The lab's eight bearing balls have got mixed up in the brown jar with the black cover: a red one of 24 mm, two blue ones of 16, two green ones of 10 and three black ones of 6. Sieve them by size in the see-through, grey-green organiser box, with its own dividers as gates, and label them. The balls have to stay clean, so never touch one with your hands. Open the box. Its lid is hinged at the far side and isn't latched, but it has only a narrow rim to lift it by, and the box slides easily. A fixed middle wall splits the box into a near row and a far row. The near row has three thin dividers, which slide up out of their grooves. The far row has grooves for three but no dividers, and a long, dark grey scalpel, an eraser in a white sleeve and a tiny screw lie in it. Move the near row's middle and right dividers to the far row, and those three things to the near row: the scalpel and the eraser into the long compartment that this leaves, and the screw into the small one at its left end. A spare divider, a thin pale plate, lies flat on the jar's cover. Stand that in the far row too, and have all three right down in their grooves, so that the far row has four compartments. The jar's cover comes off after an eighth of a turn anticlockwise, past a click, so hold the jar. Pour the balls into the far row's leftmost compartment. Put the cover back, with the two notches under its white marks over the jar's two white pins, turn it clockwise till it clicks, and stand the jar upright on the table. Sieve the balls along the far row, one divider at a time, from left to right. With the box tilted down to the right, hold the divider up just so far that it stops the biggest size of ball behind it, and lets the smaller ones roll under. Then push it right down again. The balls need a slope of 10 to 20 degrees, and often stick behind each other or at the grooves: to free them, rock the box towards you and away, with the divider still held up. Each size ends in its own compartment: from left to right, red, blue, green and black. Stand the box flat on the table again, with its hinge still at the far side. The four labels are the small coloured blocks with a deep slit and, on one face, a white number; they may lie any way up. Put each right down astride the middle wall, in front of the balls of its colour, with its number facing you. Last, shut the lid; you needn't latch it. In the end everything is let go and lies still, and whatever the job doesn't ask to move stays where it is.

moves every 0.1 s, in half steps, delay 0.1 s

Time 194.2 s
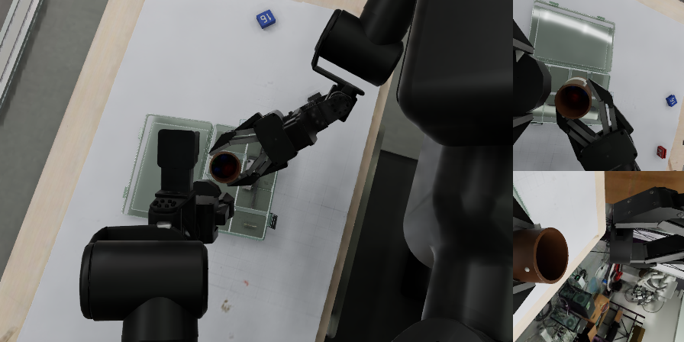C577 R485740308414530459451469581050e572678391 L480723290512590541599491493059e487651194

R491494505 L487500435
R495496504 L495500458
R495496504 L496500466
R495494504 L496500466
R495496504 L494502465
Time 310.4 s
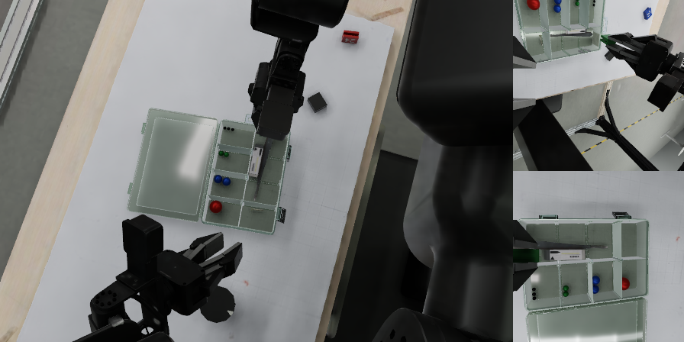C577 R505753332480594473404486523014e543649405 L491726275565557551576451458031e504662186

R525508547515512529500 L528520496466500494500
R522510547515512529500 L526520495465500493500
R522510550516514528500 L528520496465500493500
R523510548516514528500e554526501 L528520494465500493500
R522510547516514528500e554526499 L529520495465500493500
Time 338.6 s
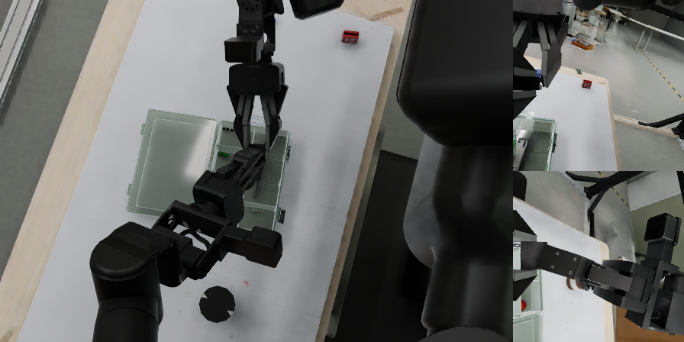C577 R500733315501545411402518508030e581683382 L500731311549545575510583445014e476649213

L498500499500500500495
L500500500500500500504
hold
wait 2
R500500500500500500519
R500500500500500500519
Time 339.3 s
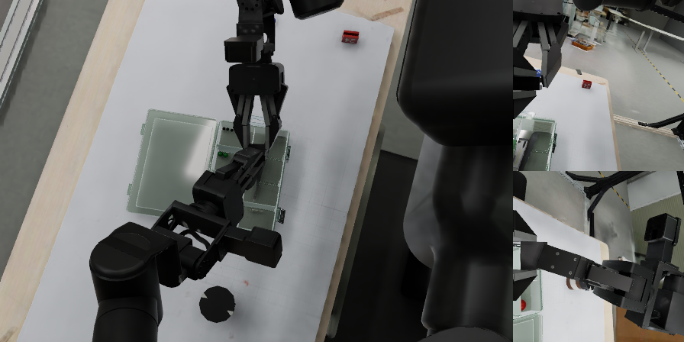C577 R500733315501545411402518508032e581683382 L500731311549544575510583445014e476649213

R500500500500500500514
hold
hold
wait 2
R504490528
R507480556
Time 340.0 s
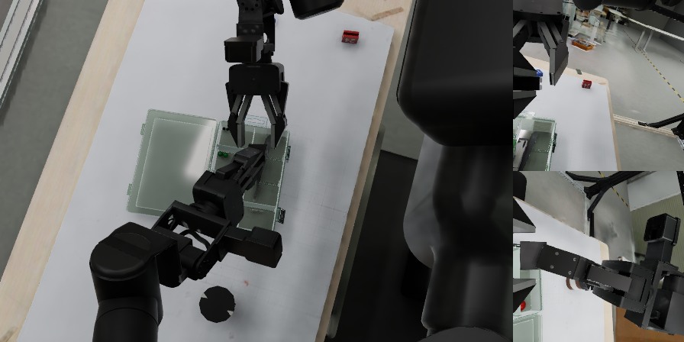C577 R501732316501545410402518508047e581683383 L500731311549544575510583445014e476649213

R508478575
R506488548
R509498550504500501500 L496500499494494498500
R517500563504496501500 L492502497491486495500
R516504578507496500500 L490502493489484494500
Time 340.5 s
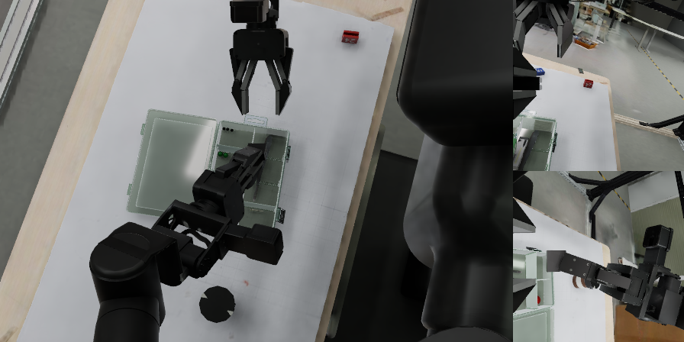C577 R503728329501545411402516507047e583679389 L499731311547546575512581443014e476649213

R511504551 L496502492492490494500
R505518549512494504500 L499508502492488494500
R505532559520486507500 L498514509486480492500
R501530561521486506500 L505514506486482492500
R499530560521486506500 L505514506486482492500
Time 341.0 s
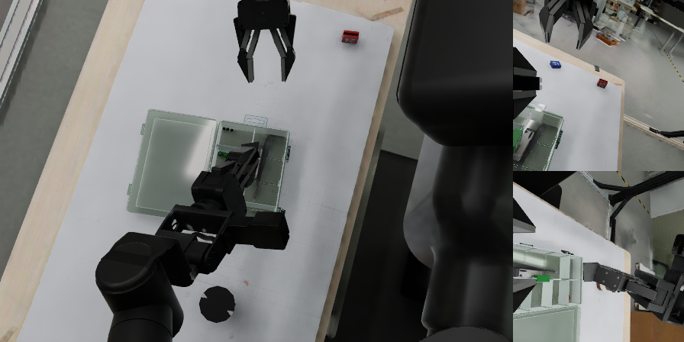C577 R505732344506555417401512501047e582675394 L498733312539551577525574438014e478649209

R498534564523484510500 L504516508483478489500
R497528553520486507500 L507514508486482492500
R499530554521486506500 L505512509488484493500
R498534562522484507500 L501514511485480491500
R499528554518488506500 L504512508487482490500
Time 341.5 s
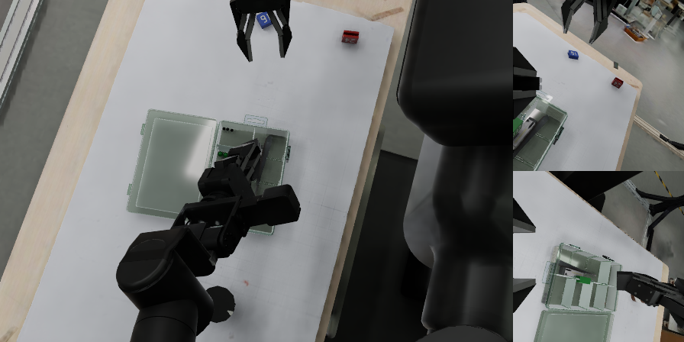C577 R504740358512570430401505488047e577673396 L498737315529560575542563434014e479651208

R499528554520488507500 L507512510487482490500
R500534563524484508500 L505514514485478491500
R499528554518486506500 L507508513489484491500
R497528553518488506500 L509510512489484491500
R498534562523486510500e477486513 L503514512485478491500
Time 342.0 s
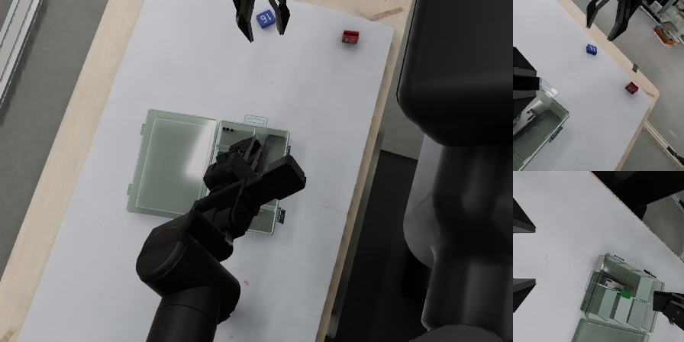C577 R504748372515582445403501475047e572671398 L498740317521567571558550436014e479653209

R498526552520488507500 L507510513488484493500
R499526557519486505500 L506510515488484493500
R498532562521482509500 L505514514485480491500
R498528552518488506500 L507508513489484491500
R498526552518488506500 L505508514489482491500
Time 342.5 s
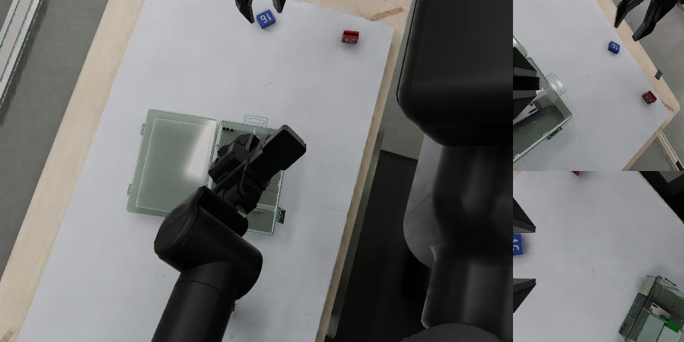C577 R503756386514592464408499462047e567669400 L498744320514575564572537441014e479656214

R496532560523484510500 L502514514485478491500
R497526550520488507500 L505510516489484491500
R500510523509494502500 L505512516487480490500
R502502507 L501520516480472490500
R502502504 L504522521481472488500
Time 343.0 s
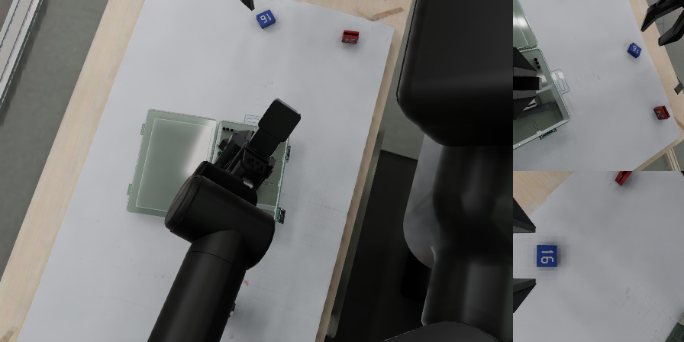C577 R503761396512597477412500453047e564668400 L498748323508583555585523452014e480660220

R502502504 L501524521481472488500
L499526517483474489500
L501520518486478492500
L500520510488482493500
L501510508494490495500
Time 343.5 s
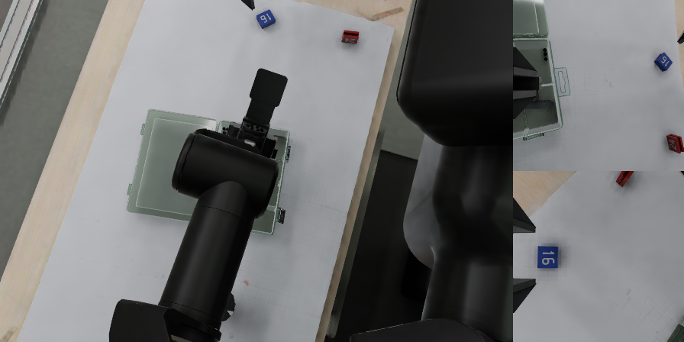C577 R503761396512597478412500453047e564668400 L498754326505591542595509470014e483668231

L499510504494490495500
L499512504492488494500
L500514507492488494500
L500514507492488494500
L501514506494488495500
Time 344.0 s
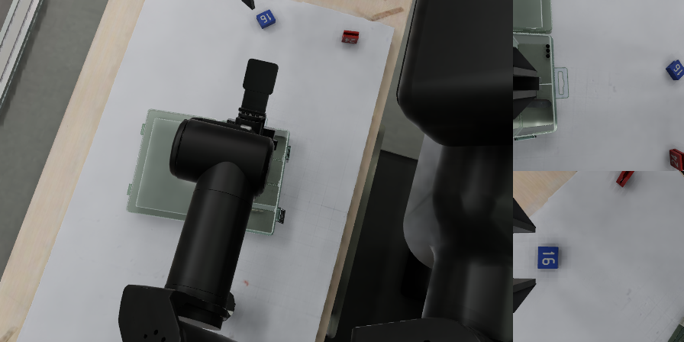C577 R503761396512597478412500453047e564668400 L498757328505593536598502479014e486671236

L499508504497492498500
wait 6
L501502498
L501504498
L501508498
L500510500
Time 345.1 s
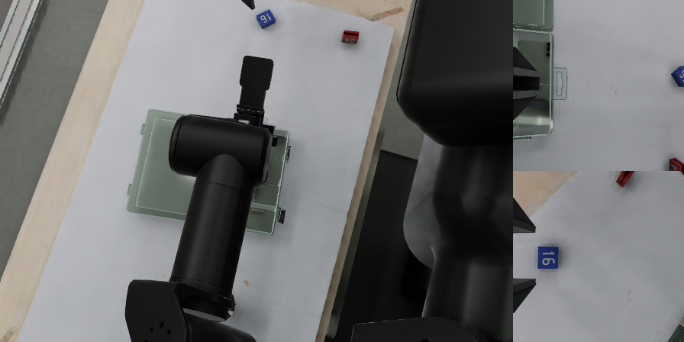C577 R503762396512597478412500453047e564668400 L498759328505594534599500484014e487672238

L503510500
L503508500
L503510500
L503510500
L503506500
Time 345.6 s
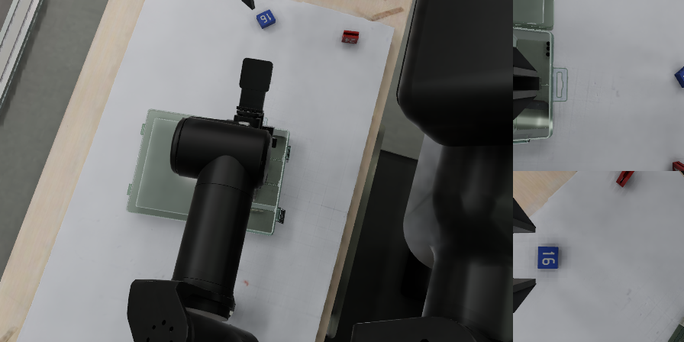C577 R503762396512597478412500453047e564668400 L498761328505594534599501484014e488673239

hold
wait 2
L500510500
L500516500
L502514497
L501512498
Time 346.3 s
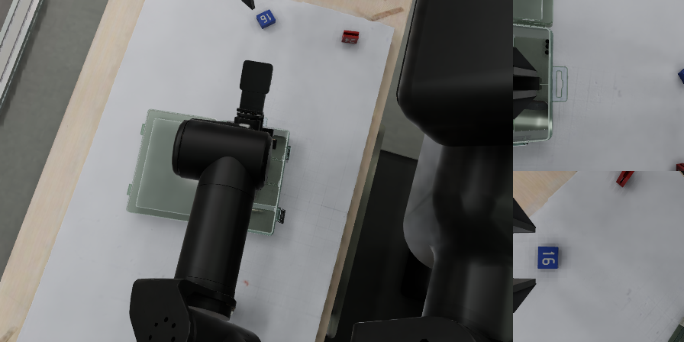C577 R503762396512597478412500453047e564668400 L498763328505594534599501483014e488673239

L500514500
L501512498
L501510498
L500510500
L501506498
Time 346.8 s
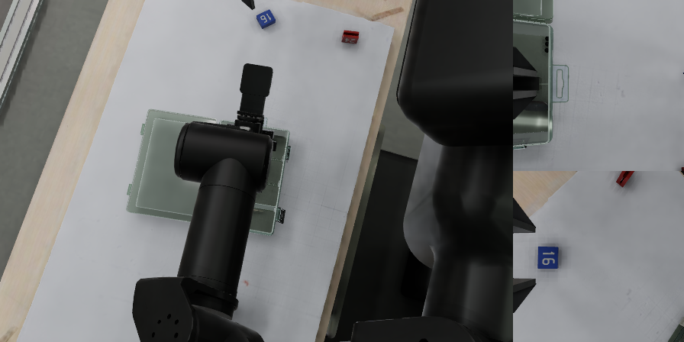C577 R503762396512597478412500453047e564668400 L498766328505594534599500483014e489674240

L502504497
L501504496
L501504496
L501504496
L501504496
L501504496
L501504496
L501504496
L501504496
L501504496
L501504496
L501504496
L501504496497500500514
L501504496497500500511
L502500501500500500507
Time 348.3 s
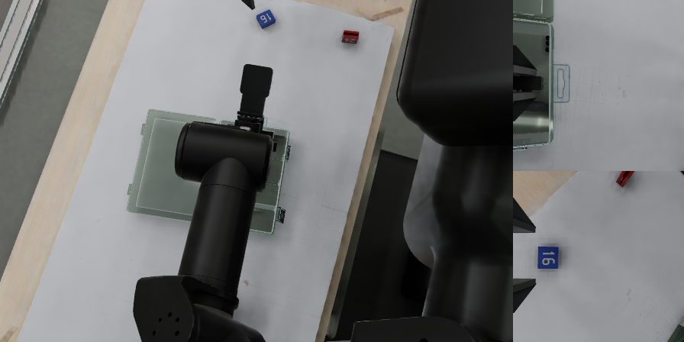C577 R503762396512597478412500453047e563668400 L498767328505594534599500483020e489674240

hold
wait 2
R501520496500502500500
R502536491500504500500
R503534490
R500526497
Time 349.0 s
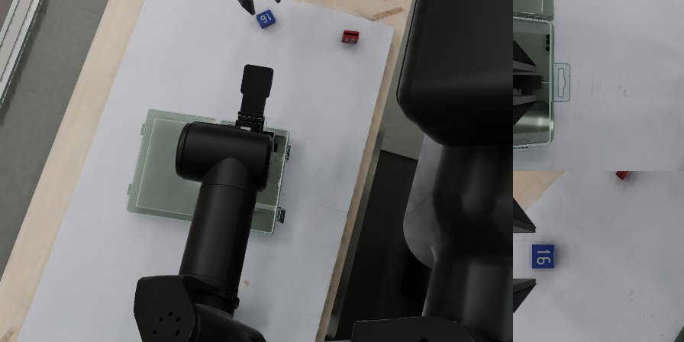C577 R503766395512597478411500454047e562669399 L498767328505594534599500483024e489674240

R500522500
R500520500
R500518500
R500512500
R500510500
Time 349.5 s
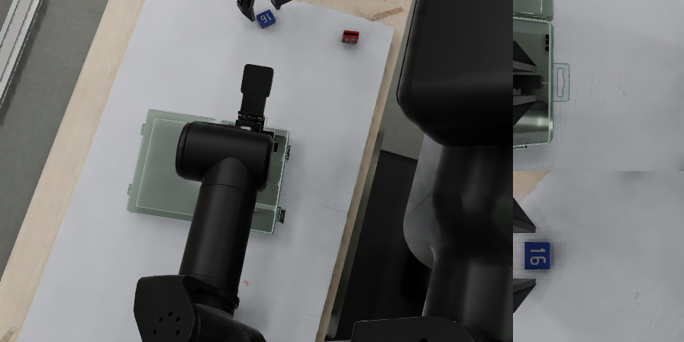C577 R503771395512597478411500454047e558671396 L499767328505594534599500483024e489674240

R500512500
R500514500
R500510500
R500504500
hold
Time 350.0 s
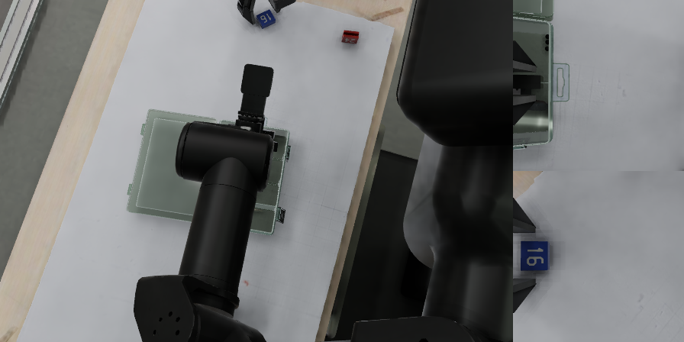C577 R503774395512597478411500454047e556671395 L499767328505594534599500483024e489674240

hold
hold
R500500500499500502495
R500500500499500502495
R502500501500500500490
R502500501501500498490
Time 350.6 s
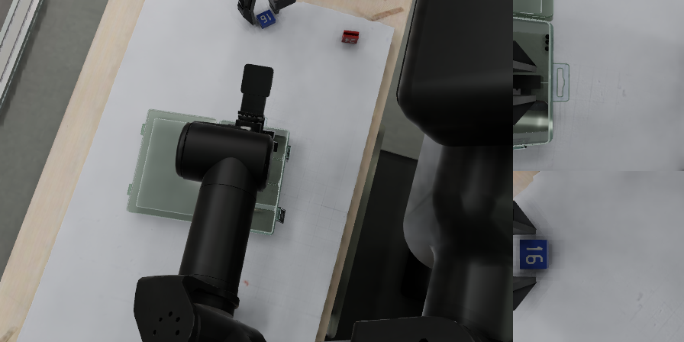C577 R503774395511597477411499454043e556671395 L499767328505594534599500483024e489674240

R502500501501500498490
R502500501500502500490
R500500500500502500490
R502500501500500500490
R500500503500500500490
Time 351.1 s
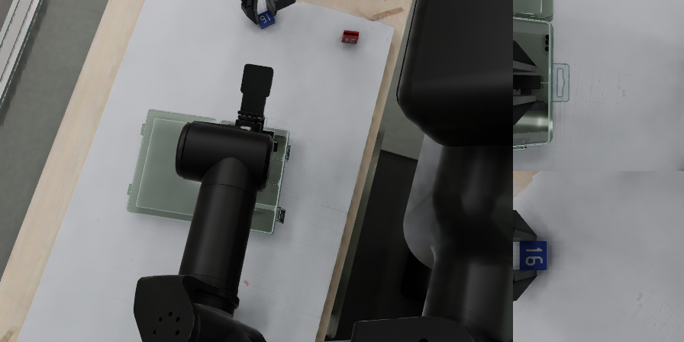C577 R503774395511597477411500455030e556671395 L498766328505594534599500483024e489674240

R500500503500500500495
R502500501500500500495
R500500500500500500495
R500500500500500500505
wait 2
R499470494497502500500 L500486500500500500508
R500442490496506502500 L500472500500500500508
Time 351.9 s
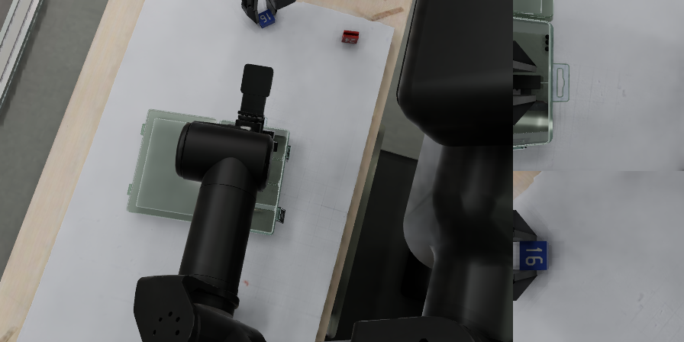C577 R503773394511596476411500455030e557671396 L499766328505594534599500483025e489674240

R502436494496506505500 L495468496500500500505
R505456476490510507500 L495454491504494498500
R502470464485516509500 L495438486508488493500
R506482466487514507500 L498442486508488493500
R504480462484516511500 L499444479513482490500
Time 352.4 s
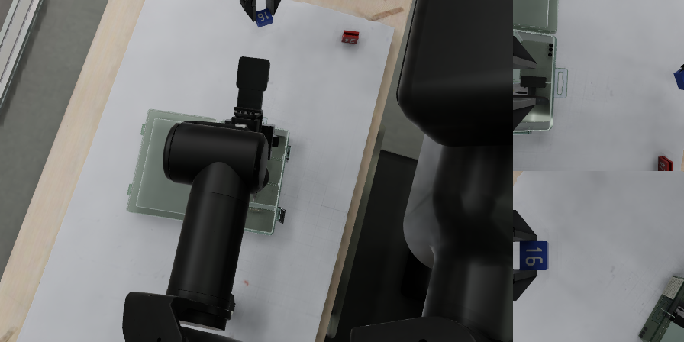C577 R502761388503594467407490464030e570669400 L498754327506592538599498488031e487672234

R501476456480522513500 L502438474519474485500
R506484472487514507500 L496462479510482490500
R506486469487514507500 L502462481510482490500
R500476457481520511500 L501446476518476486500
R506486469488512506500 L499464479513484490500
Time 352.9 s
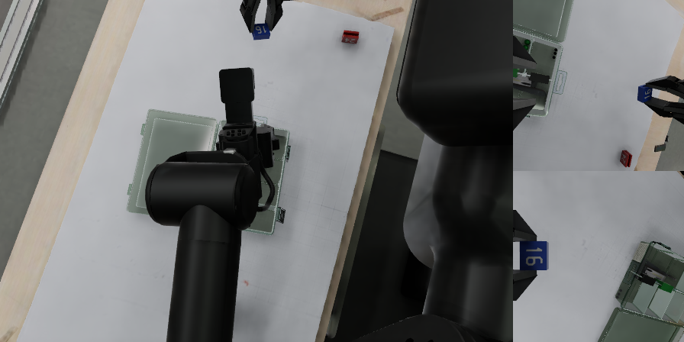C577 R501756378487588453404476482030e580668400 L498740323507586551599488506031e490672219

R505486471487514507500 L499462479510482490500
R499474459480522513500 L503444477517476485500
R508484470488512506500 L499464479512482491500
R506486469488512506500 L500464477510482490500
R497476458480520513500 L502446474517476485500
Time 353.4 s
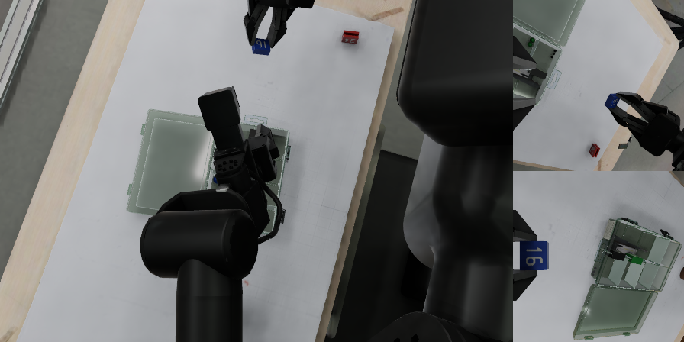C577 R501751369473579445406467499030e589668399 L498728319505578563595477520031e495670205

R506486469487514507500 L497464478512484491500
R507486468488514506500e525492497 L501464478510484490500
R497474458480520513500 L501446476517476485500
R507486468485512506500 L500464480510484490500
R506486466485514506500 L504494488
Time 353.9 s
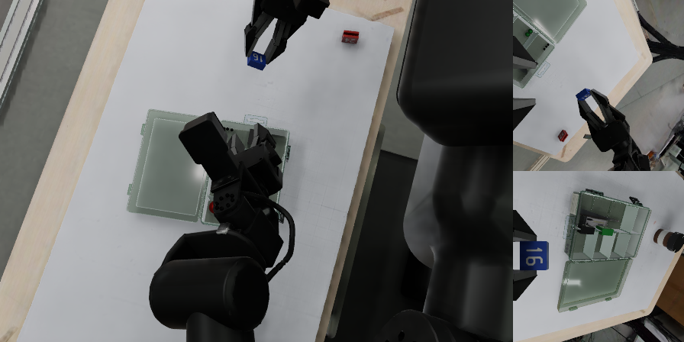C577 R500746359457567439411460519030e597667397 L498715314501568573587463533031e501666192

R495474454480522513500 L501502496e510506497
R502472441477524513500 L501504496e510506497
R504472445476522512500 L504504498
R504474445476522512500 L504504498
R501472446476524515500 L503502500
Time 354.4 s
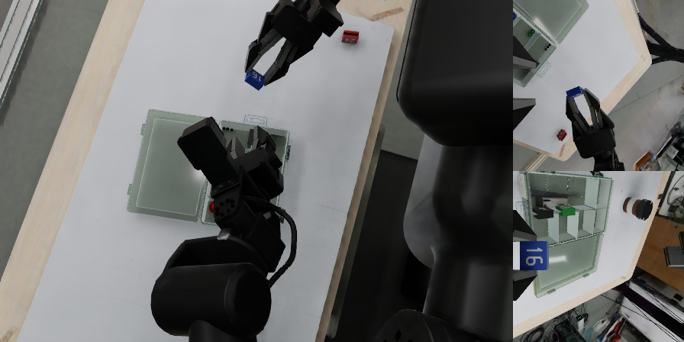C577 R499739347438549439422456544030e605669390 L498714313500568573586463534031e502666191

R503472444476524515500
R501472446477524513500 L504502498
R502474448479520511500 L502504497
R503478454480516510500 L501504498
R502484464484514508500 L501504498
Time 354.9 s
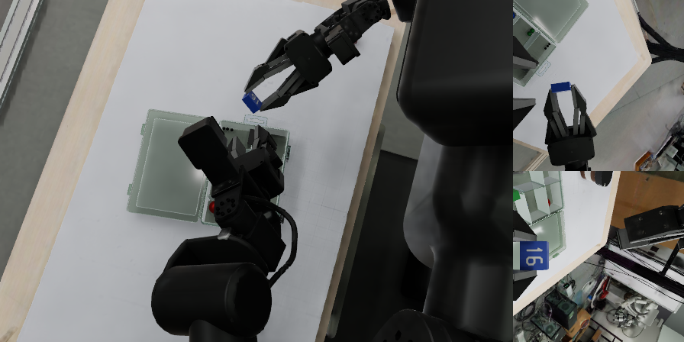C577 R499731334421528446439458567030e613674379 L498714313500568574586463534031e502666191

R503494480492508504500 L502504497
R504496485493506502500 L502504497
R501492486492508504500 L502504497
R502494481492508504500 L502504497
R502496484493506502500 L502504497
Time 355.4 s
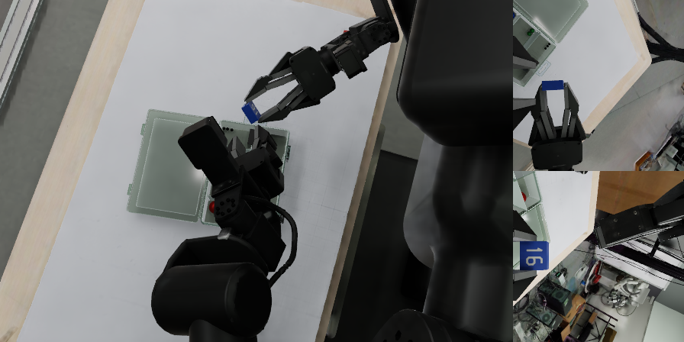C577 R498729329415519451447461576030e615676372 L498714313500568574586463534031e502666191

R503496487493504502500 L500504497
R503494487495506504500
R503496487496506502500
R504496488496504502500
R502496494
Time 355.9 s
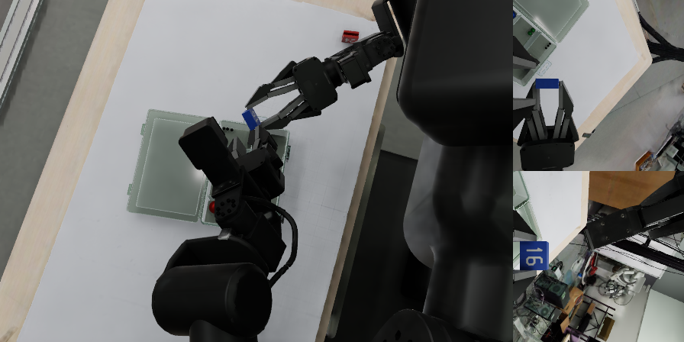C577 R498727326412514454452463580030e616677368 L498714313501568574586463534031e502667191

hold
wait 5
L501512516
L501520528
L507518530
L503516525
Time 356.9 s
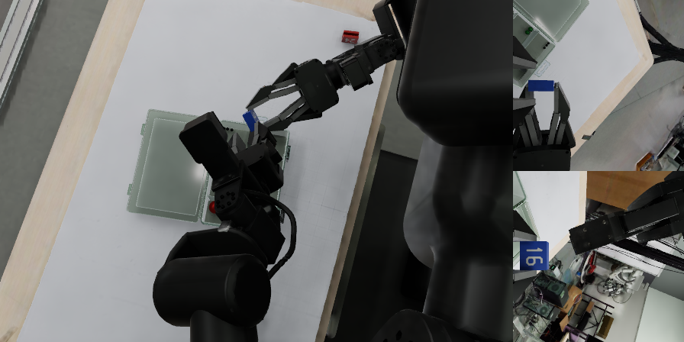C577 R499727325412514455453464580030e616677368 L498717316500568573586463534031e502669194

L501514521502500501500
L501510516
L503506512
L505506514
L503508515
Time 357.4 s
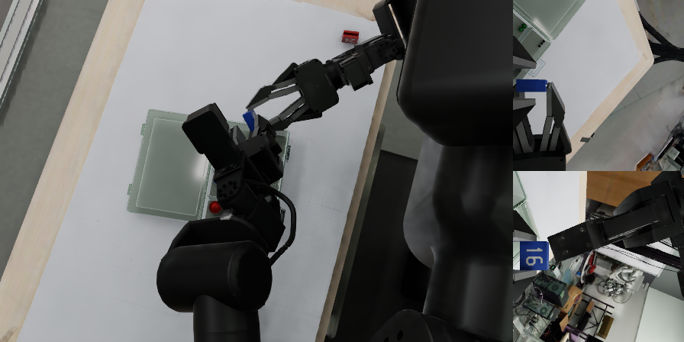C577 R499727325412514455453464580030e616677368 L498721320500568573587463534031e502672198

L502508514
L503506512
L503502510
L502500507
L502498504
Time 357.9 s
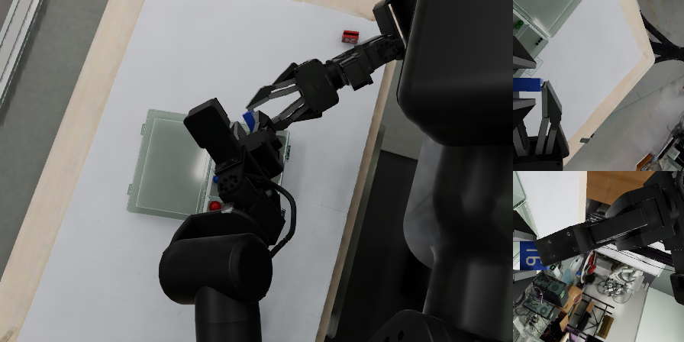C577 R499727325412514455453464580030e616677368 L498723322500568573587463534031e502674200

L502496504
L502496504
L502496504
L502496504
L502496504
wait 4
L500500500500500500494
L500500500500500500494
L500500500500500500488
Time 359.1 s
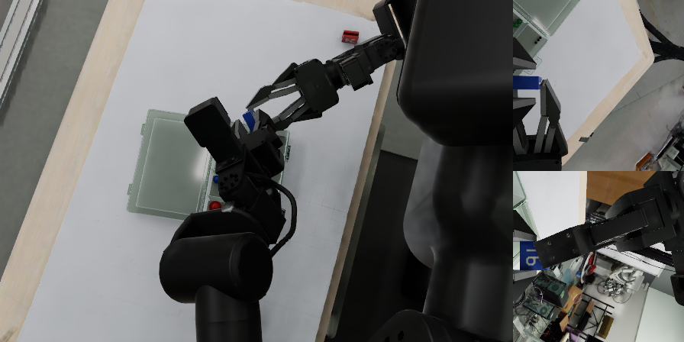C577 R499727325412514455453464580030e616677367 L498722323500568574586463534028e502674200

L500500500499500502488
L500500500499500502488
L501500498500500500490
L501500498500500500492
L501500498501500498492
